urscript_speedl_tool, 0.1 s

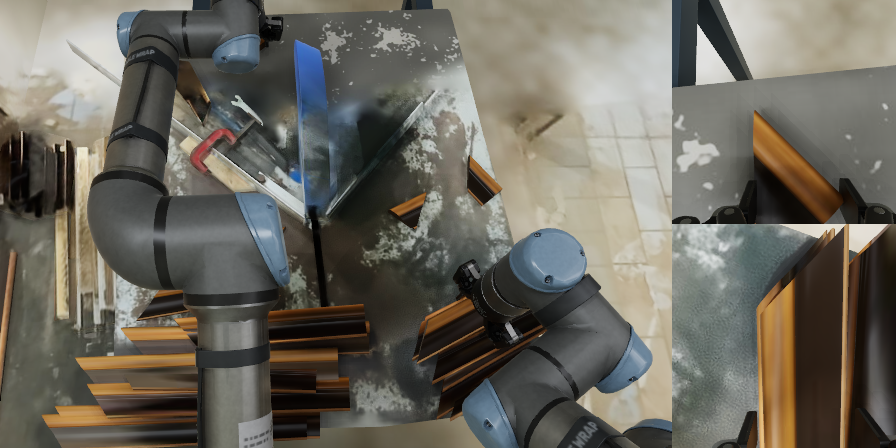R 276 874 184, 0 100 0, 46 0 -89, 68. L -135 917 782, 0 95 31, 100 0 -1, 59. Camera 939, 5 93 37, 100 -5 0

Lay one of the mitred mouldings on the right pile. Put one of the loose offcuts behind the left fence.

speedl(in_tool([0.000, 0.000, 0.000, 0.00, 0.00, 0.00]), a=5) # right
rq_move(57) # right
speedl(in_tool([-0.001, -0.001, -0.007, 0.00, 0.00, 0.00]), a=5) # left
rq_move(43) # left
